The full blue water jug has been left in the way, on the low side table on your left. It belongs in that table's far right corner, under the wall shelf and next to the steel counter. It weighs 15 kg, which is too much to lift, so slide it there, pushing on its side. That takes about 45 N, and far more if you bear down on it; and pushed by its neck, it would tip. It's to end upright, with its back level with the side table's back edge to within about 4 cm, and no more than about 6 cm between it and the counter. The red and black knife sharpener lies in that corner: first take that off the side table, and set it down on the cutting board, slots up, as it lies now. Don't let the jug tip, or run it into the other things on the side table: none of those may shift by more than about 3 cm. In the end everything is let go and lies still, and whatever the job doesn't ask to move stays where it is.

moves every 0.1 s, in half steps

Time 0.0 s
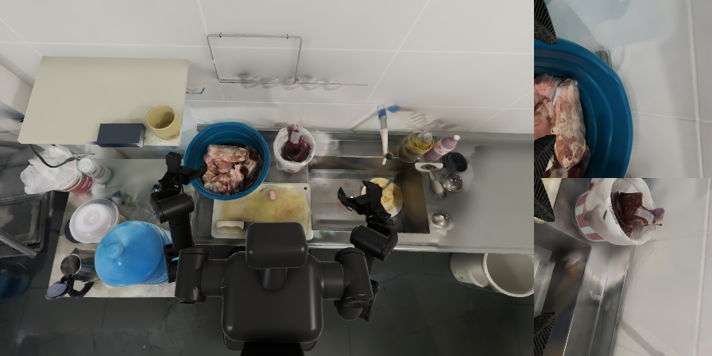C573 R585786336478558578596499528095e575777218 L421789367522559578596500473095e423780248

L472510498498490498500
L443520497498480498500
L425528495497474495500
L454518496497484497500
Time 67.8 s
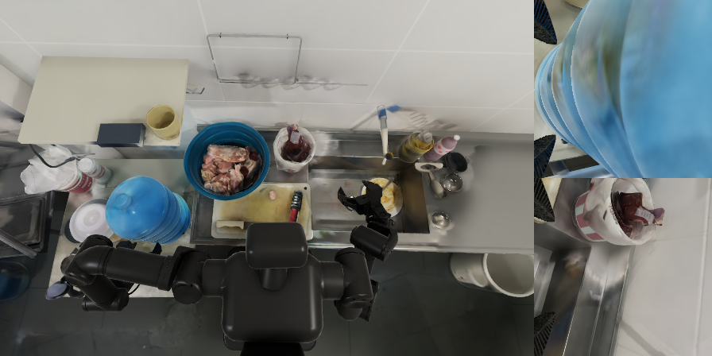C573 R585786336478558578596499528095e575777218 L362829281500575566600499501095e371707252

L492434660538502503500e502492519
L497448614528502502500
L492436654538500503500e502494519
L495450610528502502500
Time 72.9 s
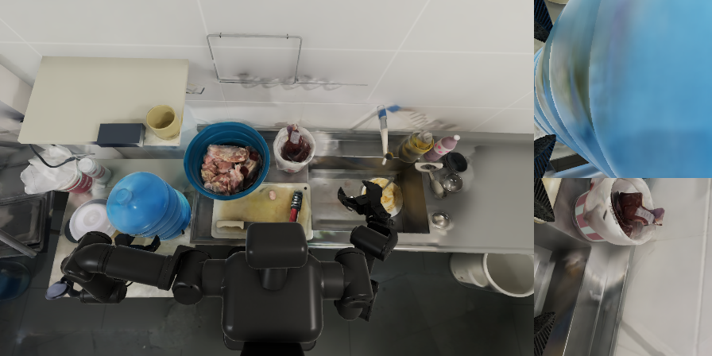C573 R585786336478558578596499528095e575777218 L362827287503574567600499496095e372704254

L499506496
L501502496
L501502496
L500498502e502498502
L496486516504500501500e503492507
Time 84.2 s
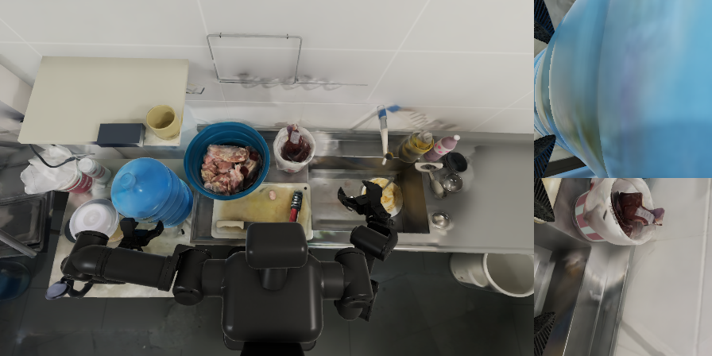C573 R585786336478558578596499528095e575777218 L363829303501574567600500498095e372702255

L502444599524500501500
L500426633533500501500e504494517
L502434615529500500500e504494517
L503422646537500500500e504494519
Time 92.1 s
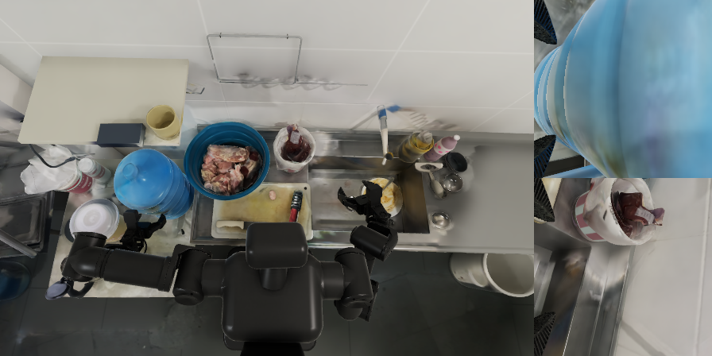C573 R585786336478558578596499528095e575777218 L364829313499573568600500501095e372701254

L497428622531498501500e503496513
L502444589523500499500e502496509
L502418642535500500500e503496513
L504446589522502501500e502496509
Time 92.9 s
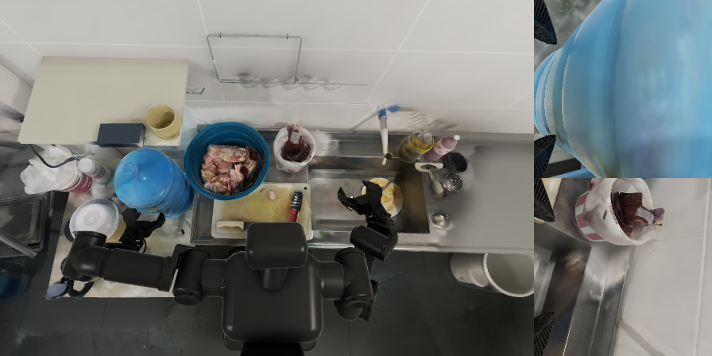C573 R585786336478558578596499528095e575777218 L363828313499573568600501501095e372701255

L500500500500500500500
L501502494
L498508483
L498506489
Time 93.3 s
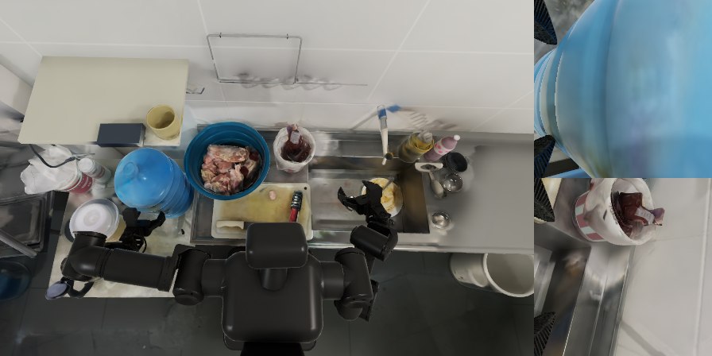C573 R585786336478558578596499528095e575777218 L363828314499573569600501501095e372700255

L500506490
L500504490
L505496503500496500500e502496502
L516482530504490499500e503486507
L521474542505490497500e504484509
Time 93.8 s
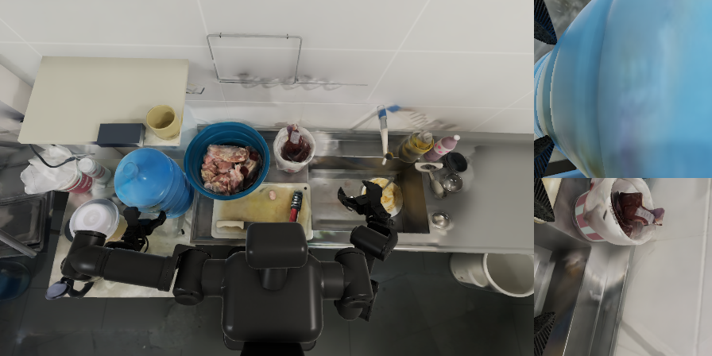C573 R585786336478558578596499528095e575777218 L365827315496573568600501505095e372699256

L515480532505496497500e503488505
L506482528506500499500
L502484527506500501500
L502484527506500501500
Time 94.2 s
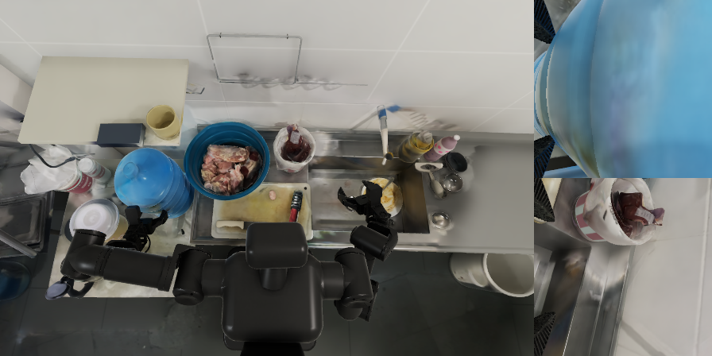C573 R585786336478558578596499528095e575777218 L366827315496574567600500506096e372698256

L502484527508500500500
L500484527508500500500
L500484527508500500500
L498484526506500501500
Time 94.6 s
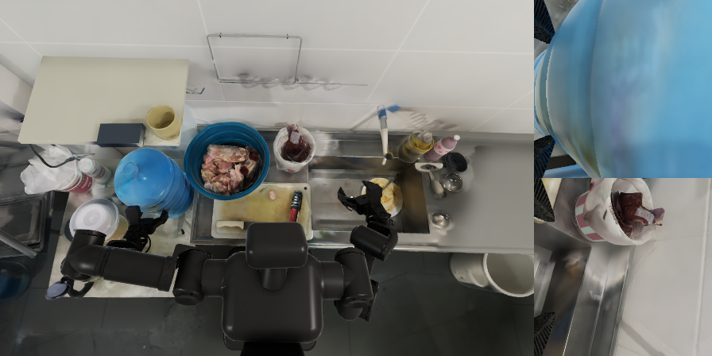C573 R585786336478558578596499528095e575777218 L366827316496574568600500506096e372699256

L498484526506500501500
L498482526506500501500
L498482526506500501500
L498484526506500499500
L498484526508500500500
L498484526508500502500
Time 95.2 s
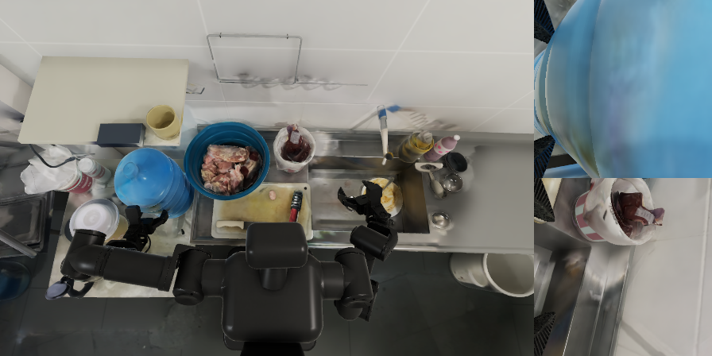C573 R585786336478558578596499528095e575777218 L366827316496574568600499506096e372698256

L496484526508500502500
L494476560512500501500e498504498
L490458623522500503500e497514495
L486442653528500504500e497516495
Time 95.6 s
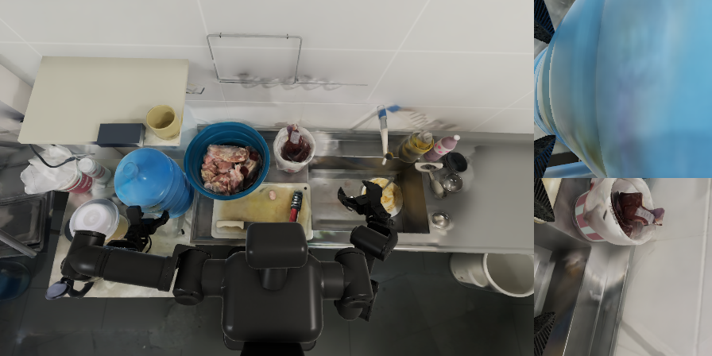C573 R585786336478558578596499528095e575777218 L367829316497575566600499505096e372699255

L500500500500500500500
L500500500500500500500
L495490538508500502500
L497488530508500502500
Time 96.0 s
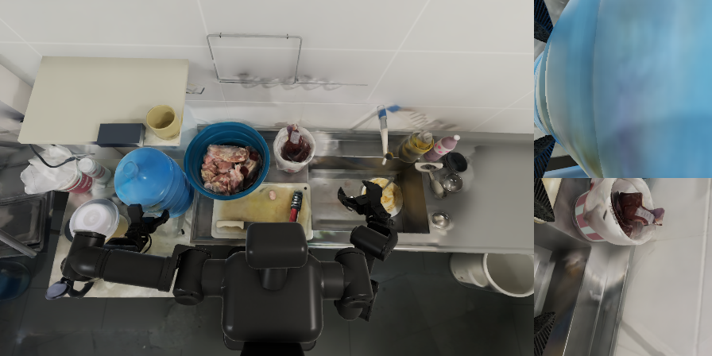C573 R585786336478558578596499528095e575777218 L367830316497575566600500505095e372700255

hold
hold
hold
L499488506e501492504
L493468513502498500500e506474512
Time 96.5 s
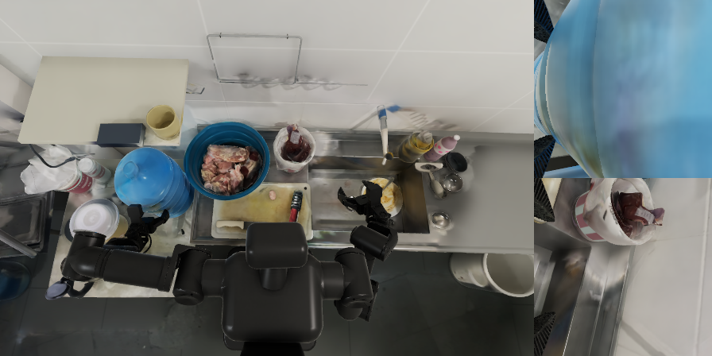C573 R585786336478558578596499528095e575777218 L367829316497575566600500505095e372699255

L492460517e507468514
L494472517e505482507
L498484518
L498488518
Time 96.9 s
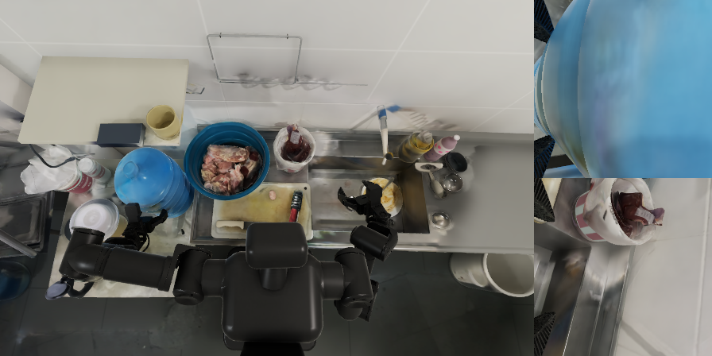C573 R585786336478558578596499528095e575777218 L366826316497576565600500505096e373696257

L498490518
L498490518
L498488518
L498488518
L498490518
L498490518
L498488518
L498488518
L498490518
L498490518
L498488518
L498482555514500501500e497512495
L493464621528500502500e493532486
L488448651534498504500e493534486
L500500500500500500500
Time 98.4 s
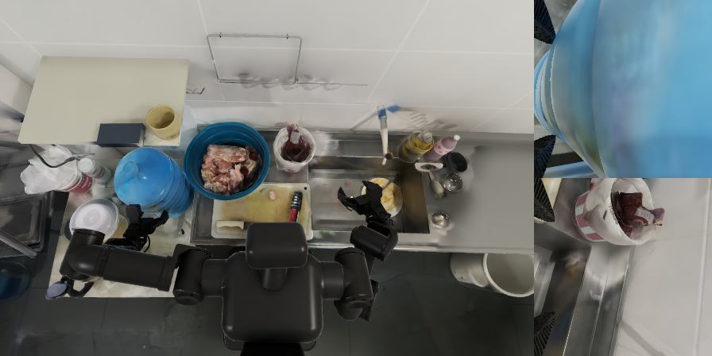C573 R585786336478558578596499528095e575777218 L367828314497577564600500504095e373697256

L500500500
L504498511
hold
hold
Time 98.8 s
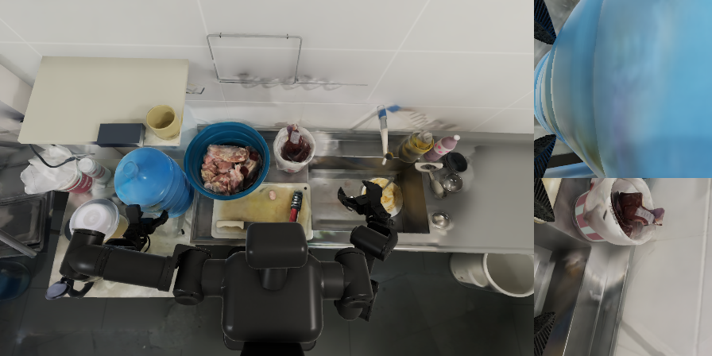C573 R585786336478558578596499528095e575777218 L367827315497576565600500505095e373697256

hold
L498496508e502496502
L495484523502498500500e503490505
L493478531506498501500e503490505
L499486520e502494502
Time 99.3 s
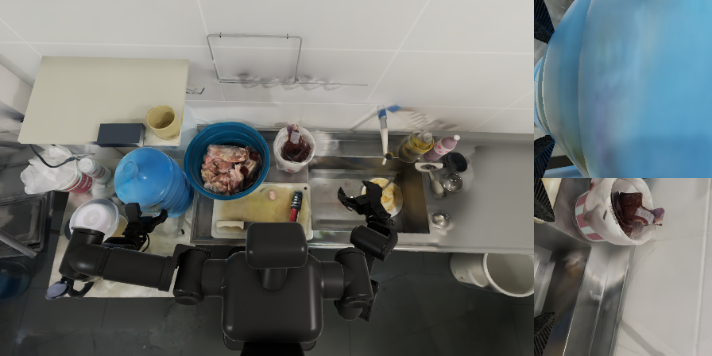C573 R585786336478558578596499528095e575777218 L366826316497576565600500506095e373696257

L500488518
L500488518
L500488518
L500488518
L500488518
L500488518
L500488518
L500488518
L500488518
L500488518
L500488518
L500488518
L500488518
L498482555512500501500e498508498
L495462622528500502500e493530486
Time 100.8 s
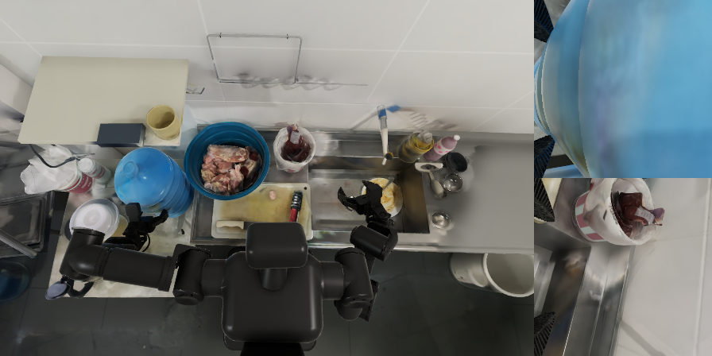C573 R585786336478558578596499528095e575777218 L367827316497576564600499505096e373697256

L488446651536500504500e493538484
L500500500500500500500
L500500500500500500500
L494480554514500501500
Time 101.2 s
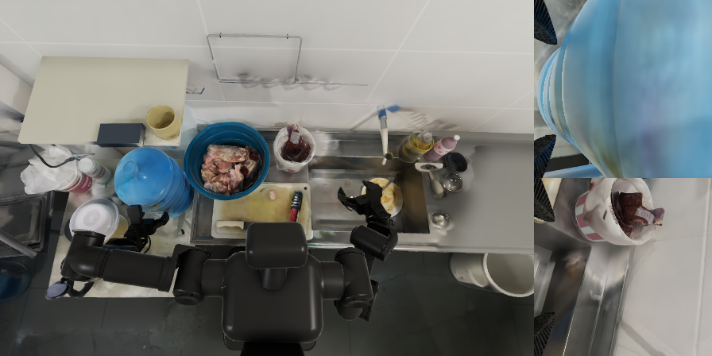C573 R585786336478558578596499528095e575777218 L367830315497577564600500504095e372699255

L499488531508500502500
L501498504
L499498504
L501498504
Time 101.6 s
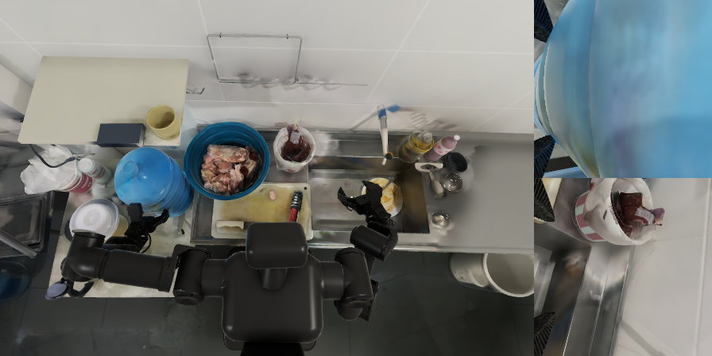C573 R585786336478558578596499528095e575777218 L366830317497576565600500504095e372699255

L498488508e502492502
L495470513502498498500e504476509
L493464515504496499500e506472512
L494474515e505484507
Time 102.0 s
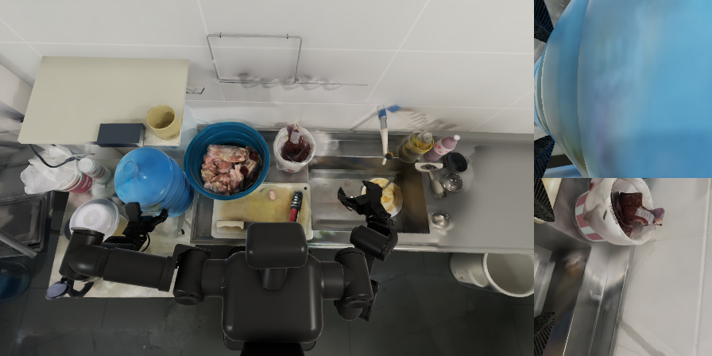C573 R585786336478558578596499528095e575777218 L366827317497576565600499505096e373696256

L496484516
L494488515
L494488515
L494488515
L494488515
L494488515
L494488515
L494488515
L494488515
L494488515
L494488515
L494488515
L494488515
L494482552512500503500e497510495
L491462621528500504500e493532486
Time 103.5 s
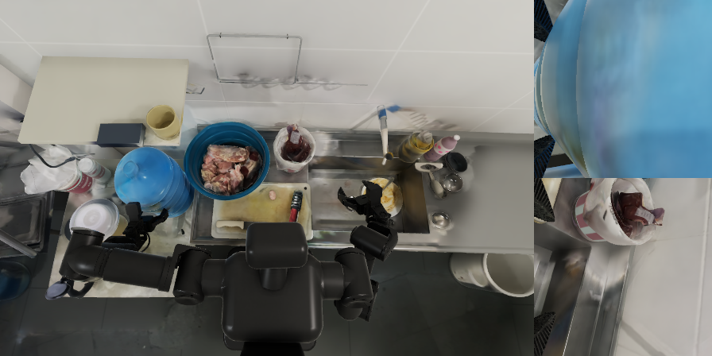C573 R585786336478558578596499528095e575777218 L367828316497576564600499505096e373696256

L486446653536500504500e493540486
L500500500500500500500
L500500500500500500500
L499498524506500499500
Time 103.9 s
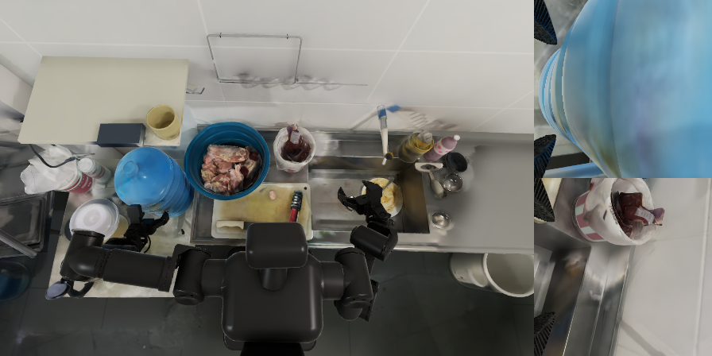C573 R585786336478558578596499528095e575777218 L367830314498578563600499505095e372698255

L500500510
L502504492
L500504492
L497492503500500502500e502494502
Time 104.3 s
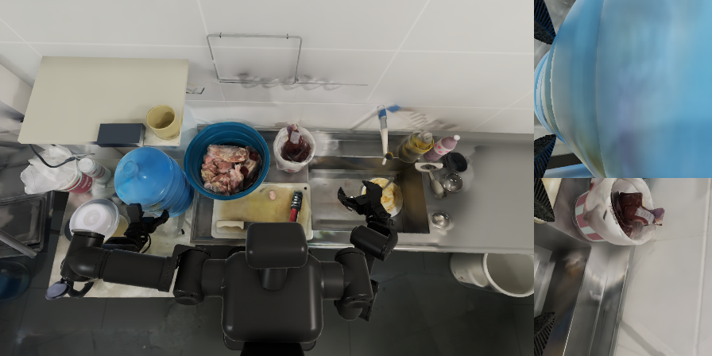C573 R585786336478558578596499528095e575777218 L367829316498577564600499505095e372698255

L491472521503498503500e505478507
L492466527e506474510
L496478518e503484505
L496486518
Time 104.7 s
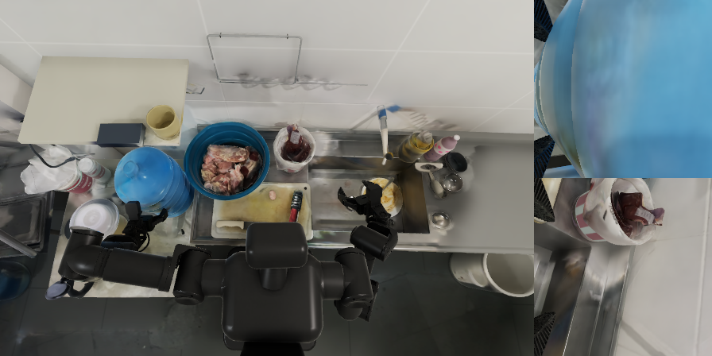C573 R585786336478558578596499528095e575777218 L366826317497577563600500505096e373695256

L496488518
L496488518
L494488517
L494488515
L496488518
L496488518
L494488517
L494488517
L496488518
L496488518
L494488517
L494488517
L494482554514500501500e497512493
L491462621532500503500e491538484
L486446653540498505500e491546484
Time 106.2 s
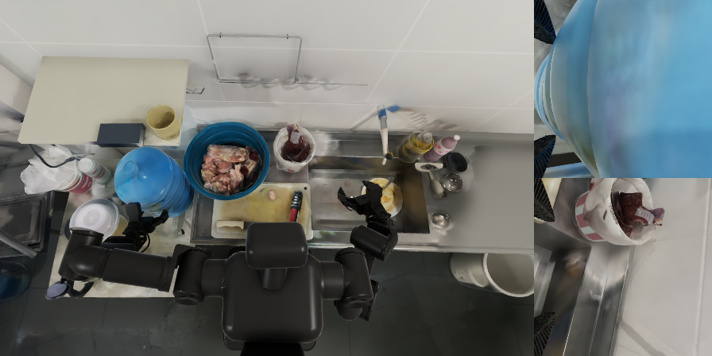C573 R585786336478558578596499528095e575777218 L367828316498578563600499505096e373696256

L500500500500500500500
L500500500500500500500
L498496528508500502500
L501498513
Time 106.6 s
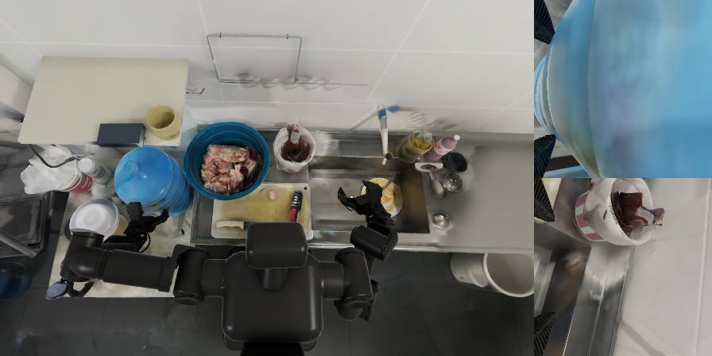C573 R585786336478558578596499528095e575777218 L366829316497577564600500504095e372698255

L500504492
L500504492
L502504492
L500494502e502494502
L494474519502498498500e505480507
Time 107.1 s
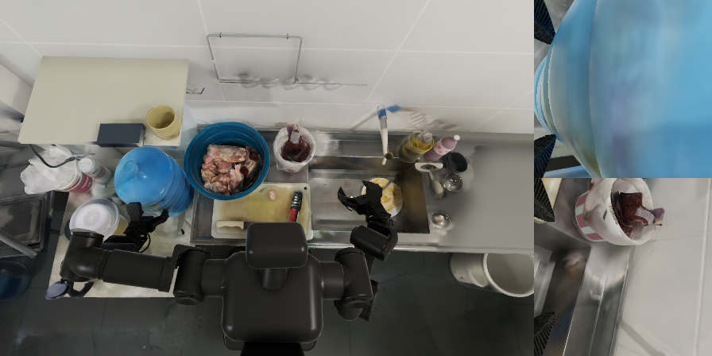C573 R585786336478558578596499528095e575777218 L366828317497577563600500505095e373697255

L493466529504496499500e506476508
L497478520e503486505
L498486518
L496488518
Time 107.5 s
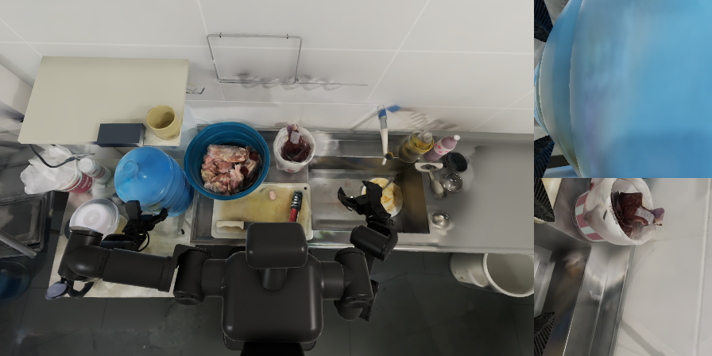C573 R585786336478558578596499528095e575777218 L366826317497578563600499506096e373695256

L496488518
L496488518
L496488518
L496488518
L496488518
L496488518
L496488518
L496488518
L496488518
L496488518
L496488518
L496480554514502501500e497514495
L493462621532502503500e491540484
L486446651540498505500e490550481
L500500500500500500500
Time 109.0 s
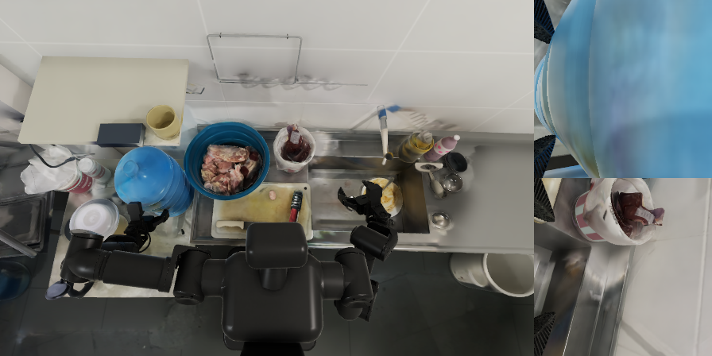C573 R585786336478558578596499528095e575777218 L367830315498578562600499504095e372698254

L500500500
L500500510
L500506490
L500506490
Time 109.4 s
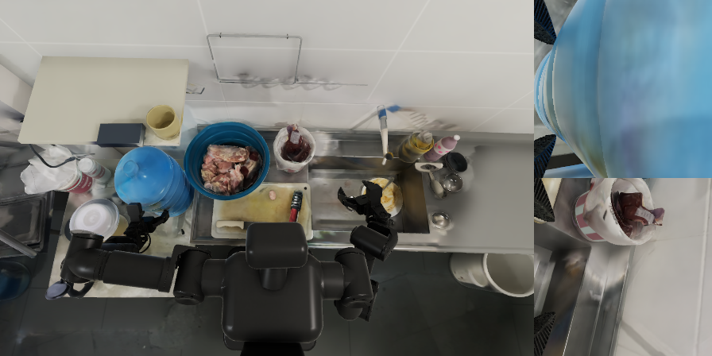C573 R585786336478558578596499528095e575777218 L367830316498577563600499505095e372698254

L499504496
L499504496
L497490505e502492502
L493468523503498503500e504476509
L491460531505498503500e506472510
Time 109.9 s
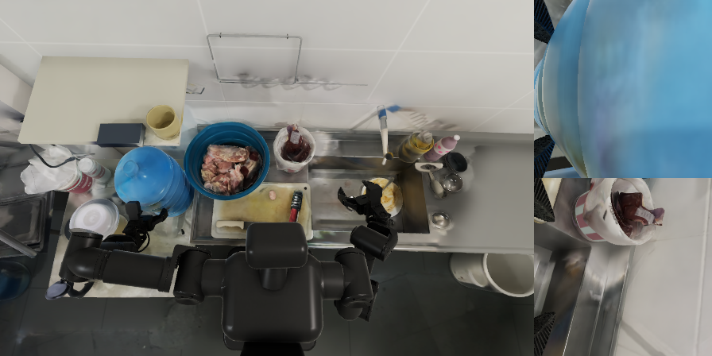C573 R585786336478558578596499528095e575777218 L366827317497577563600500505095e373696255

L497476520e503484505
L498486518
L498488516
L496488516
L496490516
L496490516
L496490516
L496490516
L496490516
L496490516
L496490516
L496490516
L496490516
L496490516
L496482552514500501500e497514495
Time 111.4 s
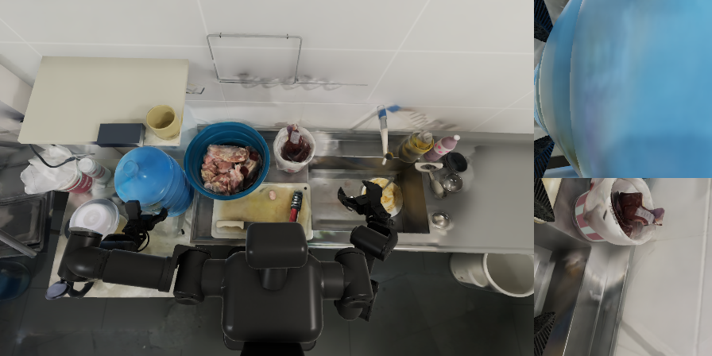C573 R585786336478558578596499528095e575777218 L366826317497577563600500505096e373695255

L493464621533500501500e491542486
L488448651540500503500e491550484
L500500500500500500500
L500500500
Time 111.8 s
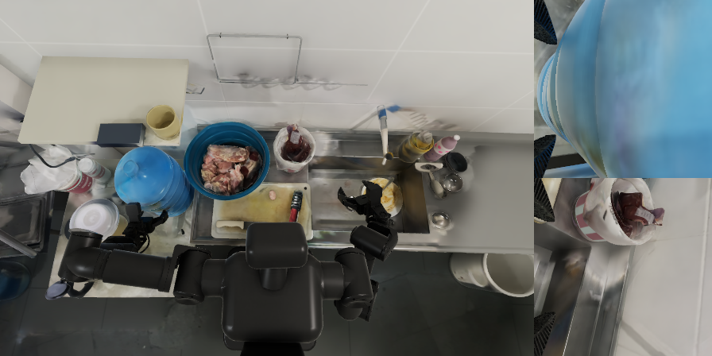C573 R585786336478558578596499528095e575777218 L367828315497578563600499505095e373695255

L503500507
L499504494
L499504494
L499504494
L501504494
L497498503e500498500
L493484521504500501500e502492502
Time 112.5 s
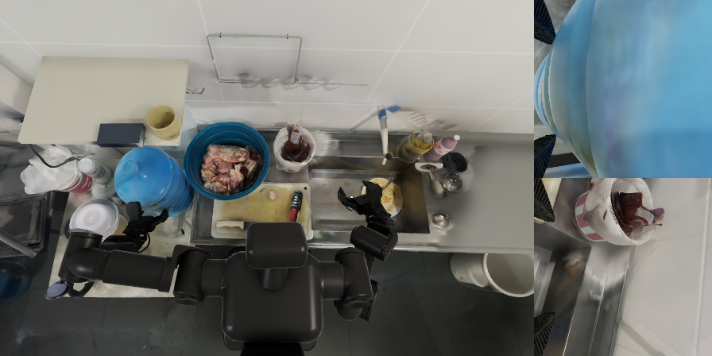C573 R585786336478558578596499528095e575777218 L366827316497578563600499505095e373696255

L489476532506500501500e503490505
L495484523e502494502
L496488518
L496488518
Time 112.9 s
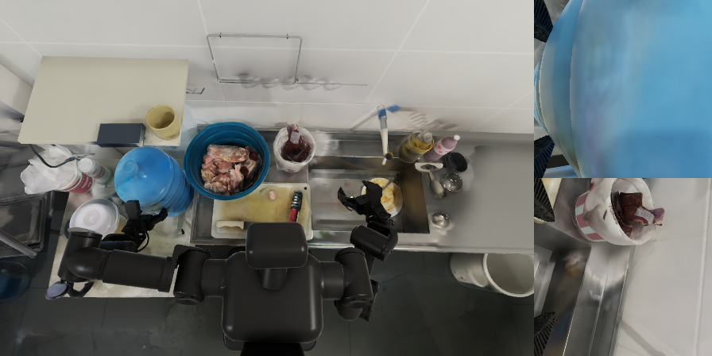C573 R585786336478558578596499528095e575777218 L366826317498578563600499505095e373695255

L496488518
L496488518
L496488518
L496488518
L496488518
L496488518
L496488518
L496488518
L496488518
L496488518
L496488518
L496480554514500503500e497512495
L493462621532500503500e491540486
L488446651540498503500e491550484
L487434645538498503500e494534490
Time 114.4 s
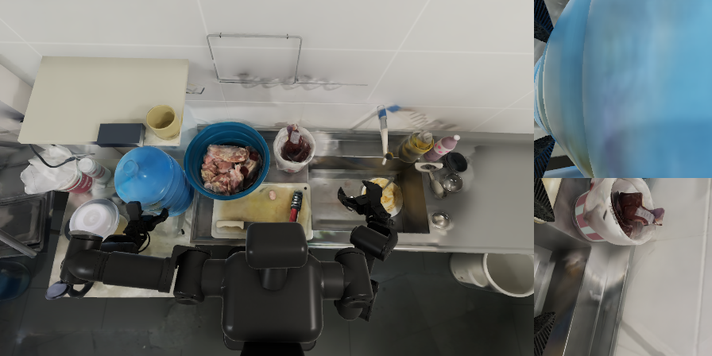C573 R585786336478558578596499528095e575777218 L366829313498579562600500504095e372698253

L485428665540496503500e495534493
L484416732554496504500e492550488
L494434642534500502500
L482410678544494504500e497522497
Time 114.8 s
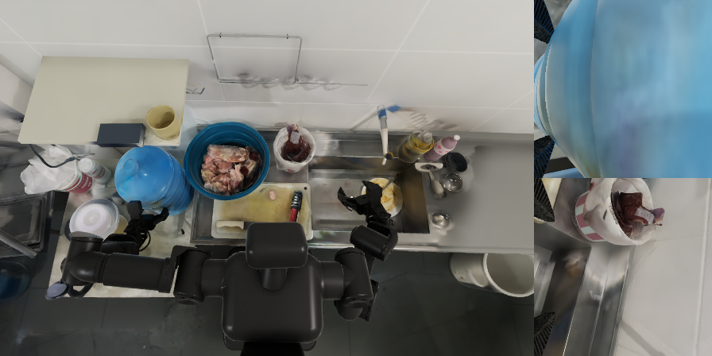C573 R585786336478558578596499528095e575777218 L366831315498578563600500503095e372700252

L488416651538496503500e500514502
L486400704549496503500e498522500
L493426628531498501500
L487406663541494501500e500510502
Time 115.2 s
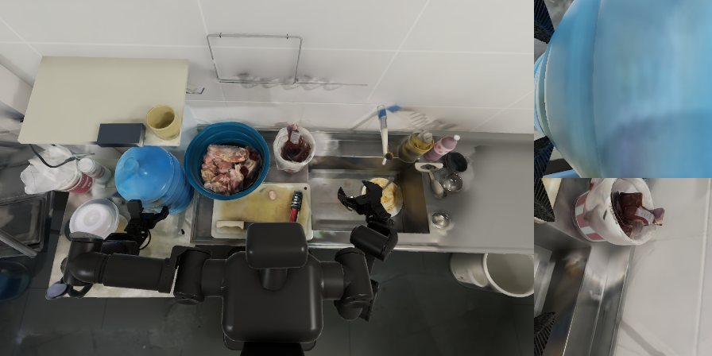C573 R585786336478558578596499528095e575777218 L366831320498576565600500503096e372701252

L492424617531496501500
L486406651538496503500
L493424611528498502500
L489402657540496503500
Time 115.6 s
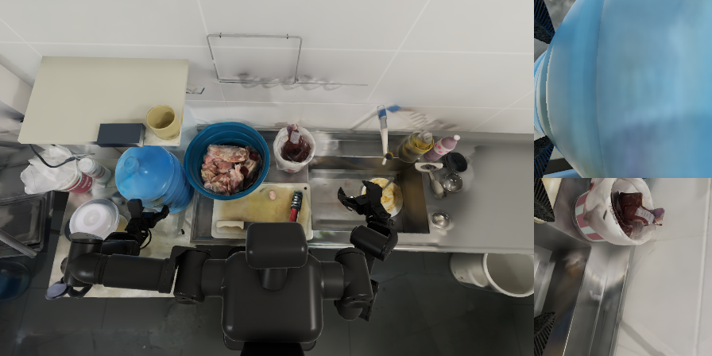C573 R585786336478558578596499528095e575777218 L366831321498575566600500504095e371702252

L491424611528498502500
L486406640536496502500
L492426605528498502500
L489406639536498502500
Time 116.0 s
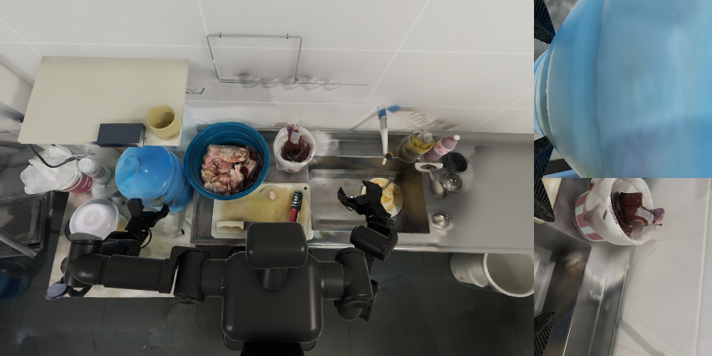C573 R585786336478558578596499528095e575777218 L366831322497575566600500504095e371702251

L493426601526498502500
L490408635534498502500e502496511
L494428599527500500500
L491408631534498502500e501494513
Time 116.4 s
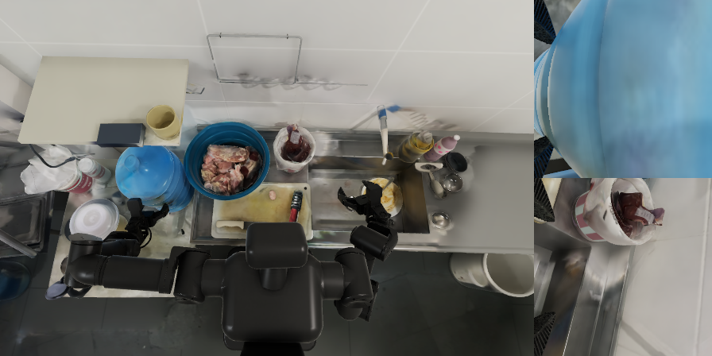C573 R585786336478558578596499528095e575777218 L366831322497574567600500504095e371703251

L492428597526498502500e503494513
L490406633534498502500e503492515
L493428595524500503500
L488412623532498503500e502492511
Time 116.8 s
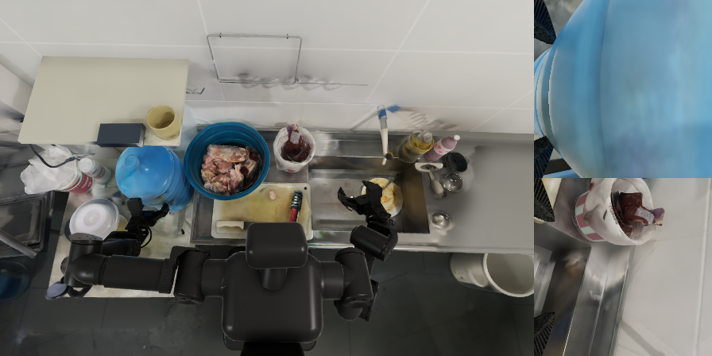C573 R585786336478558578596499528095e575777218 L366830323497574567600500505095e371703251

L493430593524500501500
L491408627533498501500e503492513
L494430591524500501500e503492513
L490400641536498502500e503490515
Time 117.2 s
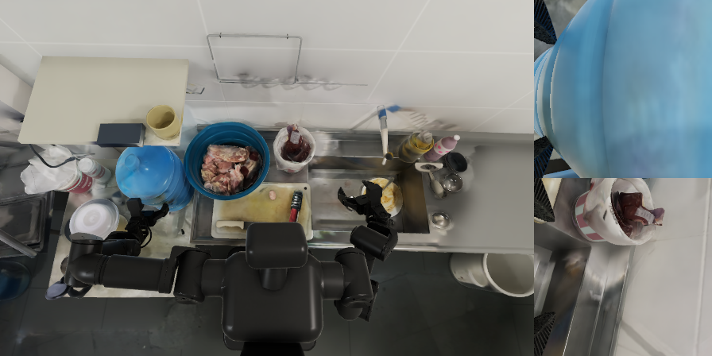C573 R585786336478558578596499528095e575777218 L365831322497574567600500505095e371703251

L494432591522500503500e502492509
L491398648536500502500e503490513
L496432591522502503500
L492414617530500503500e502492511
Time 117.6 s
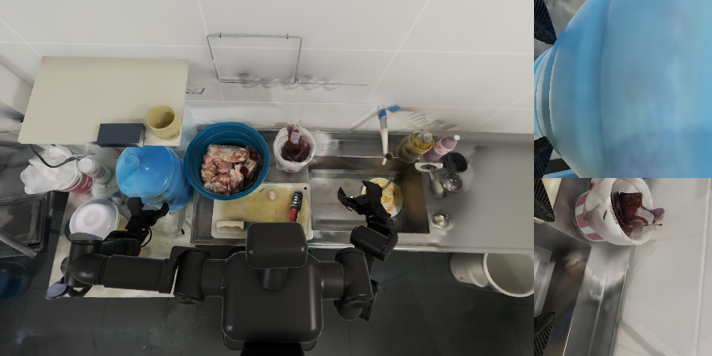C573 R585786336478558578596499528095e575777218 L365830323497574567600500505095e371703251

L493432587524500501500e502492511
L492404636534500502500e501490513
L495434587522500503500e503492507
L491404639534500504500e502490511
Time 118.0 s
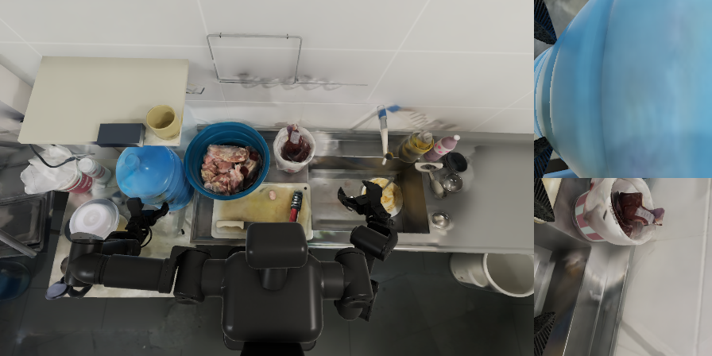C573 R585786336478558578596499528095e575777218 L365829324497573569600500505095e371703252

L495436587520502503500
L491418611528500502500e502492509
L493434585522500503500
L490416615530500503500e502492511
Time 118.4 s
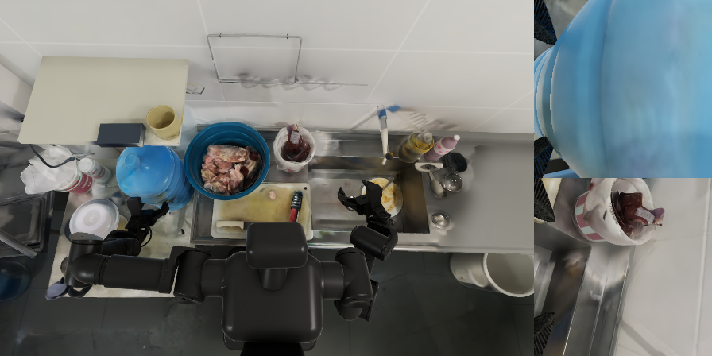C573 R585786336478558578596499528095e575777218 L365830323497573568600500505095e371703251

L493436583522500503500e502492509
L493408630533500501500e502492511
L493438583520500503500
L492436580520498501500e502490502
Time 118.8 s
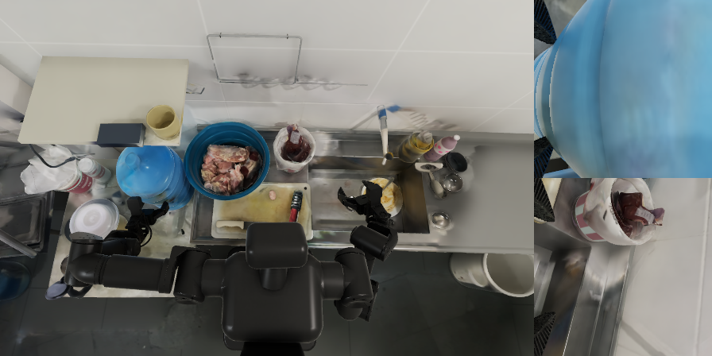C573 R585786336478558578596499528095e575777218 L366828326497572570600500505096e371702252

L501468525508496500500e502486502
L501478504504494501500e502484502
L497482505e502488502
L496488509
